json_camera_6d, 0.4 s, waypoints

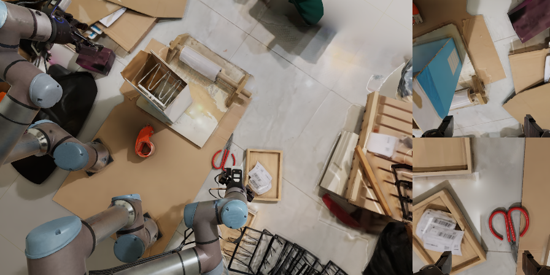R 127 177 986, 15 -16 97, -84 -54 4, 88. L -378 -338 807, 39 -21 90, -59 -81 7, 88. Camera 1204, 0 -8 -100
{"right": {"position": [0.127, 0.177, 0.986], "rotation": [-0.516, 0.828, 0.219, -0.843, -0.536, 0.042], "gripper": 0.088}, "left": {"position": [-0.378, -0.338, 0.807], "rotation": [-0.707, 0.554, 0.440, -0.588, -0.806, 0.070], "gripper": 0.088}}

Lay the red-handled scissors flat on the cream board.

{"right": {"position": [0.095, 0.117, 1.136], "rotation": [-0.320, 0.942, 0.101, -0.946, -0.324, 0.024], "gripper": 0.088}, "left": {"position": [-0.378, -0.338, 0.807], "rotation": [-0.707, 0.554, 0.440, -0.588, -0.806, 0.070], "gripper": 0.088}}
